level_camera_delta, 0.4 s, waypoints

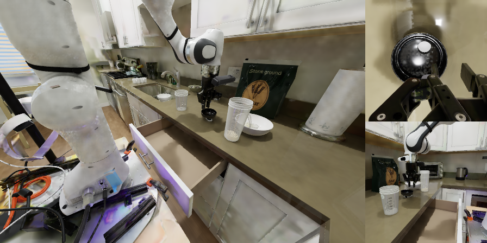R 133 261 612, -1 100 0, -77 -1 -64, 37. Camera 855, 0 51 86, 100 0 0

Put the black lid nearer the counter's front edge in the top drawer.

R495552503500500500499
